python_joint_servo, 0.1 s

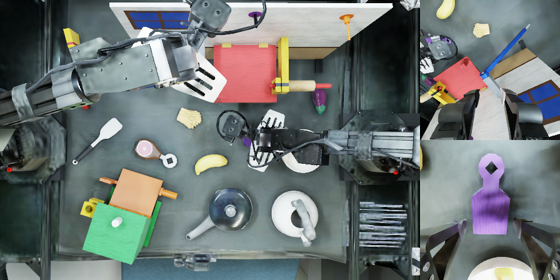R joints -4 8 38 1 43 18, 13 -159 19, 1 2 -100, 93 -37 0, 63. L joints 14 17 -33 10 97 -43, 139 34 298, 21 -10 -97, 53 85 3, 33. Camera 1 2 868, 2 -2 -100, 1 -100 2
right.servo_j([-0.070, 0.138, 0.655, 0.011, 0.748, 0.317])
right.gripper.move(0.063)
left.servo_j([0.244, 0.299, -0.568, 0.175, 1.691, -0.745])
left.gripper.move(0.033)

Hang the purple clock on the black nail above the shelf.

right.servo_j([-0.061, 0.142, 0.664, 0.008, 0.755, 0.323])
right.gripper.move(0.064)
left.gripper.move(0.034)
